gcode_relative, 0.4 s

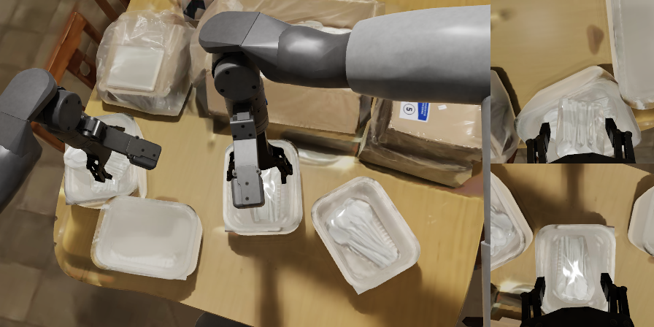R 361 -78 182, -34 4 -94, 23 97 -4, 72. L 514 176 128, 5 -2 -100, -82 57 -5, 72. Camera 141 -48 916, 33 -2 -94, -30 -95 -9

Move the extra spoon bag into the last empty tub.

T1 G91 G1 X0.0 Y0.0 Z0.0 A0.0 B0.0 C0.0 S72.4
T2 G91 G1 X-1.4 Y-0.7 Z-4.3 A0.7 B1.7 C-2.9 S72.4
